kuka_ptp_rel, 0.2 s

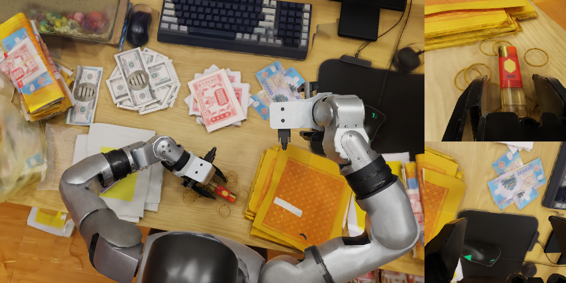R joints -105 -74 77 -4 22 28 75, 324 -142 204, 26 17 -95, 93 24 29, 75. L joints -45 51 -68 -1 -32 -6 -54, 162 -7 17, -35 -79 -50, -92 40 2, 41. Camera 80 -8 944, 20 4 -98, 19 -98 0

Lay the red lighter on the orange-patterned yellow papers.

R: GRIP(76.0)
L: PTP_REL {A1 0.03, A2 0.22, A3 -0.10, A4 -0.38, A5 -0.07, A6 0.32, A7 0.23}
L: GRIP(6.8)
